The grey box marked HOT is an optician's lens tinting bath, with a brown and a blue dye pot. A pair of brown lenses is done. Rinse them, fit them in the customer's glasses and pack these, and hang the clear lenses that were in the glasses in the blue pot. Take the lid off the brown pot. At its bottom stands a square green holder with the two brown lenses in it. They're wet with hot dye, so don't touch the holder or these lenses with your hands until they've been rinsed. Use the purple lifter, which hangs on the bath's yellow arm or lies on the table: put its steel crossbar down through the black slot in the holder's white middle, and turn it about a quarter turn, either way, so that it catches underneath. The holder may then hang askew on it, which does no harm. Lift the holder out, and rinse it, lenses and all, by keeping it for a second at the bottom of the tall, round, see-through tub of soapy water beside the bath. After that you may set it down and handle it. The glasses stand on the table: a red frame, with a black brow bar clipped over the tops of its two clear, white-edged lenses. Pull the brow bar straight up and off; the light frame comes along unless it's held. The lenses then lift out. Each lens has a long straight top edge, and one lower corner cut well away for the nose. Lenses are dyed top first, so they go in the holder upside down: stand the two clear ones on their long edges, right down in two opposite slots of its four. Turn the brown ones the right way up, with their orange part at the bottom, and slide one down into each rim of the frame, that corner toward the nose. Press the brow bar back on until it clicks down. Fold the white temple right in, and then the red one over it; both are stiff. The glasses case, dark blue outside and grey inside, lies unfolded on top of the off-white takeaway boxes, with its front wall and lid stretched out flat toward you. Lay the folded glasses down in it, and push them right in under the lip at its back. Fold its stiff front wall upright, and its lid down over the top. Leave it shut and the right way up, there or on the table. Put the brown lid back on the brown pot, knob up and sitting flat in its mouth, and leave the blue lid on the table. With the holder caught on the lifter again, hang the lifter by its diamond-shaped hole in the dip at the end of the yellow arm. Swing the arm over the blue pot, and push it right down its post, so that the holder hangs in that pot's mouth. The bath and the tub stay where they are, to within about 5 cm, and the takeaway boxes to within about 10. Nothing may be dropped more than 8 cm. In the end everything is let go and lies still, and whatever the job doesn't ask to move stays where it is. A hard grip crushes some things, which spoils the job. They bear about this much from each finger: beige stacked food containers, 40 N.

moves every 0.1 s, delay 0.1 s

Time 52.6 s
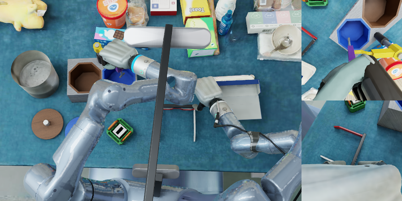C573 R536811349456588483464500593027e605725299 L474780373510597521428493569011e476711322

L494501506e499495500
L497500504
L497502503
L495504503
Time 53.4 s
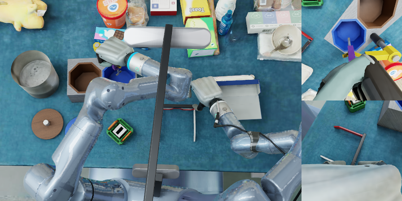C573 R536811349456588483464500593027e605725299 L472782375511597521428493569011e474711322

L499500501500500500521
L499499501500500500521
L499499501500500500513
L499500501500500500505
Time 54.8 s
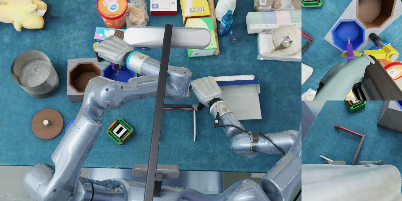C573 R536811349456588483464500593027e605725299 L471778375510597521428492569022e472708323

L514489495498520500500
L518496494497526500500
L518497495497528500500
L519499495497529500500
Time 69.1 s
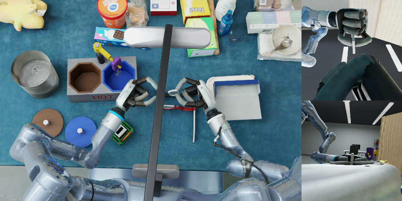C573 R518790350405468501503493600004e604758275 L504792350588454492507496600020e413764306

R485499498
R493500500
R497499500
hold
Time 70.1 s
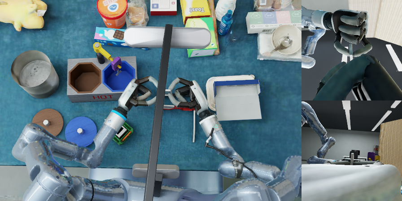C573 R514790350406466501504493600004e600762276 L508791350589455492507495600021e415764307

L512498500
L505499499
L502500499499500500477
L502500499499500500477
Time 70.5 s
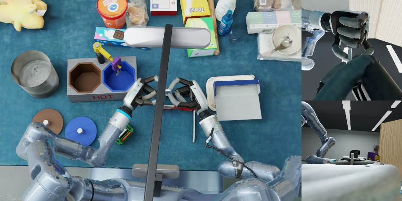C573 R514790350406466501504493600004e600762276 L510790350589455492507496600008e416765307

L501501499500500500494
hold
hold
hold
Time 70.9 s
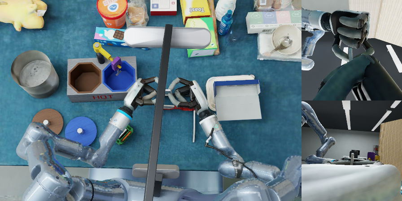C573 R514790350406466501504493600004e600762276 L511790350589455492507496600005e416765307

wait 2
R500500500500499500526
R500500500500499500526
R500501500501500500516
R501502500500500500505
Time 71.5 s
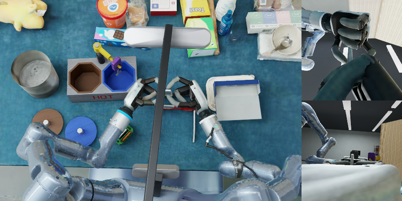C573 R514790350406466500503492600020e601762276 L511791350589455492507496600005e416765307

hold
hold
hold
L489502500
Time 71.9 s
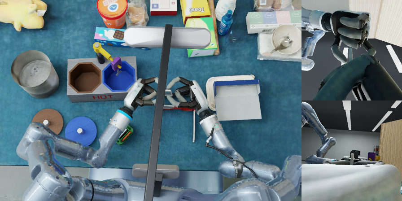C573 R514790350406466500503492600020e600762276 L510791350589454492507496600005e415764307

L478504500
L475509497504503512499
L479511493509507523499
L481512492510508526499
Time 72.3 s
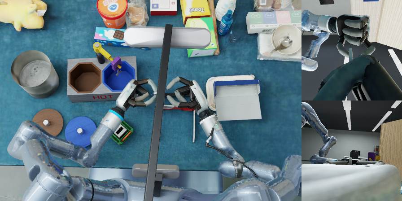C573 R514790350406466500503493600020e600762276 L502794348594470485513491599005e410758309

L482513491510508526499
L483513490510509527500
L483513490510509527500
L483513491510508526500e489469507
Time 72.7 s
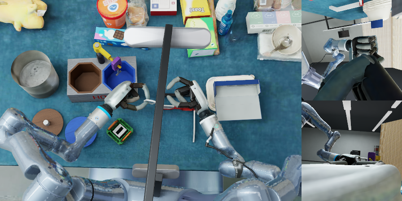C573 R514790350406466500503493600020e600762276 L495800344595512471530483594005e404745314

L483513491510508526500
L483513490509508526500
L483513490509508527500
L483513490510508527500
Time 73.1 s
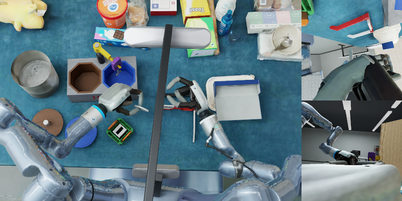C573 R514790350406466500503493600020e600762276 L488806340578552466548484586005e402734317

L484512491510508526500
L484513491509507525500
L484513491509507526500
L484513491509507526500
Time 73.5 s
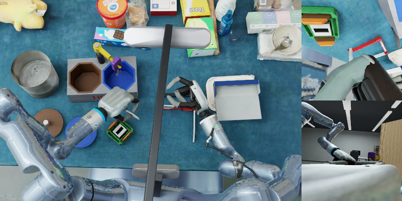C573 R514790350406466500503493600020e600762276 L481812336547583470563492577005e407729321

L486512490509507525500
L490517492507505518500
L494521494504503511500
L496519498502501505500
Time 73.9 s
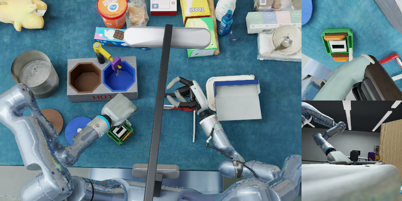C573 R514790350406466500503493600020e600762276 L476819333520595477570502571005e413732325

L500513500
L500506500
L501502499
hold
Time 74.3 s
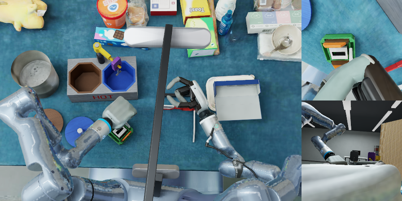C573 R514790350406466500503493600020e600762276 L476823333519595477570503571005e415736325

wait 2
L500504500
L500509500
L500512499
L500513499
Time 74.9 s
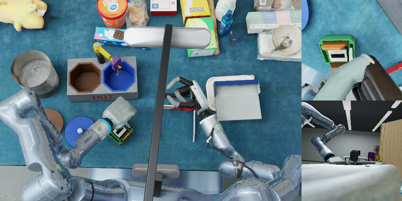C573 R514790350406466500503493600020e600762276 L476826333519596478570502571005e415738324

L500513499
L500512498
L500507498
L500502499
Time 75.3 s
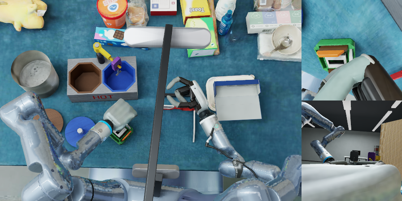C573 R514790350406466500503493600020e600762276 L476830333520595478570502571005e415741323

L501501500499500500526
L500501500499500500526
L500500500500500500516
L500499501501500500505
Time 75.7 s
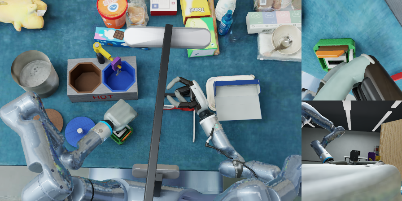C573 R514790350406466500503493600020e600762276 L476830333520595477570503571020e416741323

hold
hold
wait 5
L500490500
L499480500
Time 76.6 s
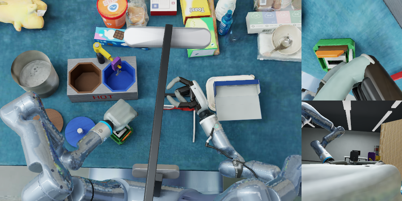C573 R514790350406466500503493600020e600762276 L476829332519595477570503571020e415739324

L500480500502507500500
L500485499503514501500
L500493494504523501500
L501497494506529500500
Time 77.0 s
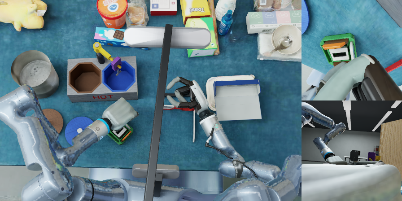C573 R514790350406466500503493600020e600762276 L476823332516596477582500557020e414731325

L499500493507532501500
L500499492508532501500
L501499491508532501500
L501499491507532501500
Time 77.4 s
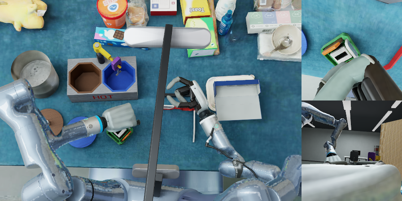C573 R514790350406466500503493600020e600762276 L476823329507598482599496517020e416724327

L501500492507532501500
L501499492508532501500
L502499490507532501500
L502499491506532500500
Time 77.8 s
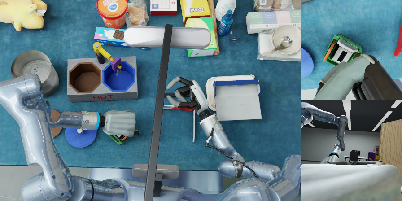C573 R514790350406466500503493600020e600762276 L476823326499600491596499472020e423721330

L502499491507532500500
L502499490507532500500
L502499492504524500500
L502499494503516500500
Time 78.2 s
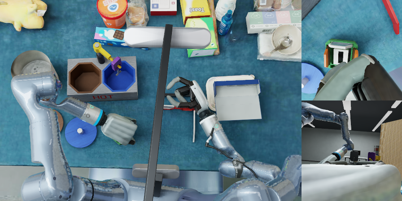C573 R514790350406466500503493600020e600762276 L476823323498600501576503436020e431722332

L501499497501508500500
hold
hold
hold
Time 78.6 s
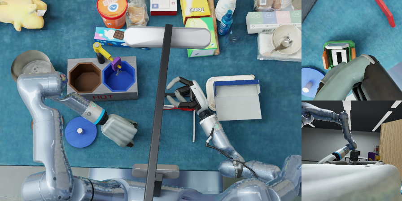C573 R514790350406466500503493600020e600762276 L476823323498600503572503431020e434723332

hold
L500505499
L500511499
L500514500
L501513500
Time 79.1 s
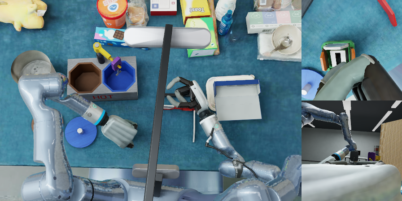C573 R514790350406466500503493600020e600762276 L476826322497600502571504430020e434726332

L501512500
L501513500
L501508501
L502502500
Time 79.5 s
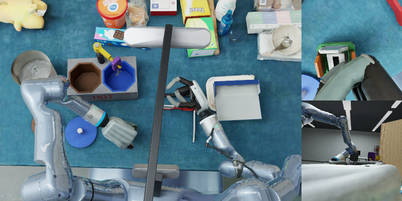C573 R514790350406466500503493600020e600762276 L476830322498600502571503430020e433730331

L501501500500499500477
L501501501500499500477
L501500501501499500494
hold
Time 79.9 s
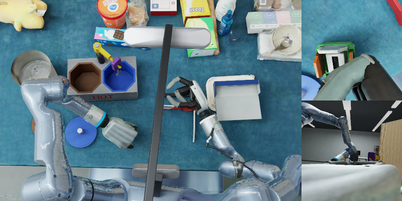C573 R514790350406466500503493600020e600762276 L476831322498600502572503431004e433730331

hold
hold
hold
hold
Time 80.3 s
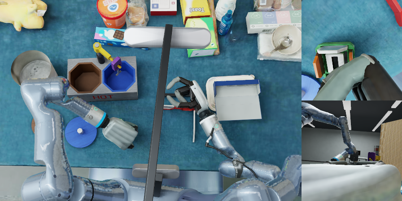C573 R514790350406466500503493600021e601761276 L476831322498600503572503431004e433730331

hold
hold
R507499500 L500493500
R515497500 L500486500
R519497500 L500476501
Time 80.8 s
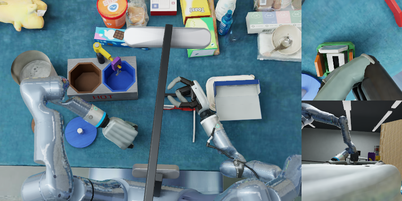C573 R518789350406466500503493600021e602760276 L477827322498600503573504431004e433725332

R519497500 L499470500
R511498500 L503471503496492503500
R504500500 L507475506491483505500
L511481510489477506500
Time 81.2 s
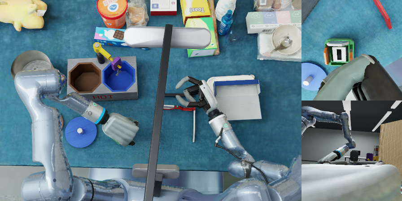C573 R522789350406466500503493600021e604757276 L478817323494600495580502440004e434715332

L513485511488474506500
L514487511488473506500
L513487511488473507500
L513487511488473507500
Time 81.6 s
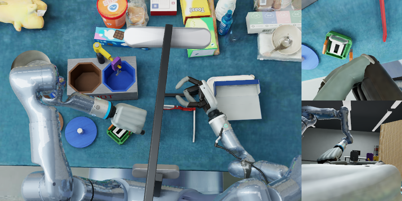C573 R522789350406466500503493600021e604757276 L484811327490596474597503474004e435705330

L513487512488473506500
L513487512487473506500
L513487511487473507500
L513487512488473507500
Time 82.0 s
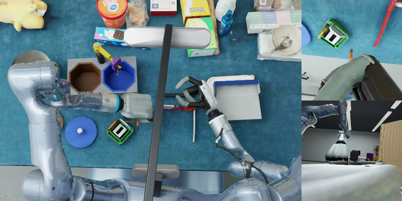C573 R522789350406466500503493600021e604758276 L489806331495588453599512512004e438696327

L512488512488474507500
L511490512488477496500
L510491510490479484500
L507494510490479479500
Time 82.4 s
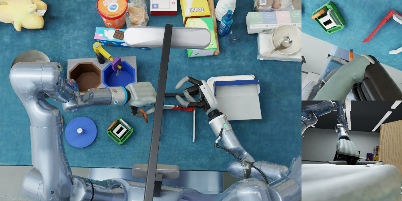C573 R522789350406466500503493600021e604758276 L494801335517579441590512542004e438693326

L508493509489479478500
L508493510489479478500
L508494511490480479500
L508494511490480479500
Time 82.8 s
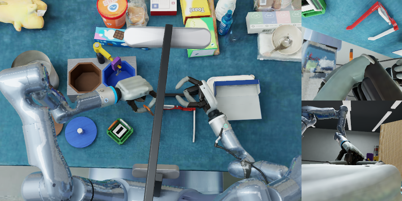C573 R522789350406466500503493600021e604758276 L498799339555558440575496566004e427707329

L508494511490479478500
L507494511489479478500
L507493511489479478500
L508493511490479479500
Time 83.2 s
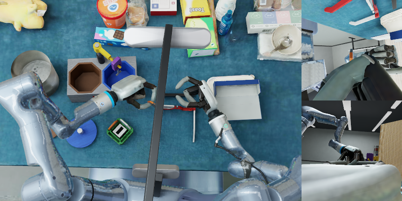C573 R522789350406466500503493600021e604758276 L502795344587524457547488588004e420726328

L508494511490479478500
L508494511490479478500
L507494511489479478500
L511493509491483482500
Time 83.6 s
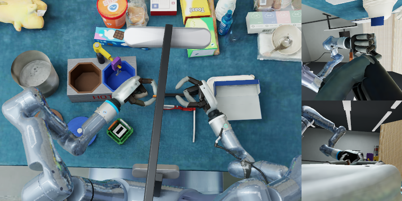C573 R522789350406466500503493600021e604758276 L505793348598495480520492598004e418741324

L514494507493487486500
L514495504497493492500
L512498501499497498500e505511496
L506498501
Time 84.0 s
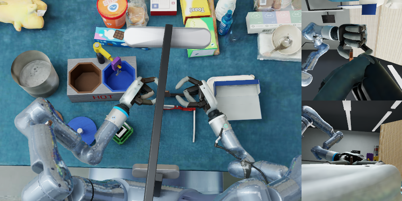C573 R522789350406466500503493600021e604758276 L510791350598483492508496600004e421751321

L502499499
hold
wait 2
R493501500
R486503500
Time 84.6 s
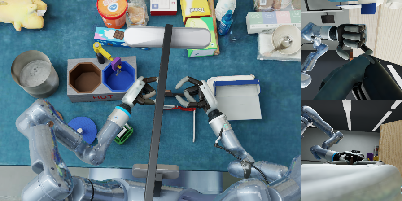C573 R521789349406466500503492600021e603759276 L511791350598483492508497600004e421751321

R481504501
R481505502500500501500
R489502501
R496500501
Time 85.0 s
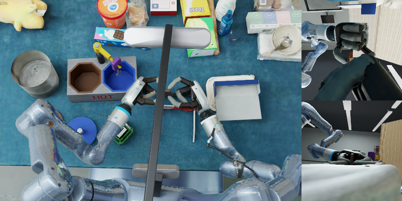C573 R514791350406466500503492600021e600762277 L511791350598483492508497600004e421752321

R500500501500501500476
R500500501500501500476
R500499501500500501494
hold
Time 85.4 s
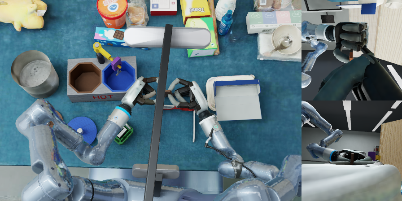C573 R514791350406466500503492600004e600762277 L511791350598483492508497600004e421752321

hold
hold
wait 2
L500500500500500500526
L500500500500500500526
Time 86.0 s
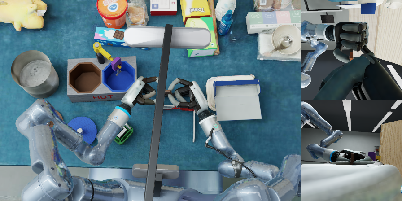C573 R514791350406465500503492600004e600762277 L511791350598483492507496600008e421752321

L500500500500500500516
L500500500500500500505
hold
hold
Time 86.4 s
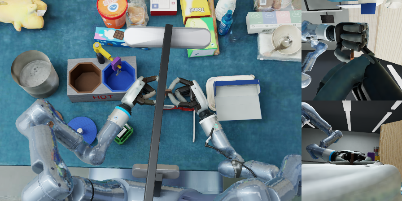C573 R514791350406465500503492600004e601761277 L511791350598483492507496600020e421752321

hold
R511500499500500499500
R523500499
R523508500500501485500
R516518500500501472500
R513519500498500471500
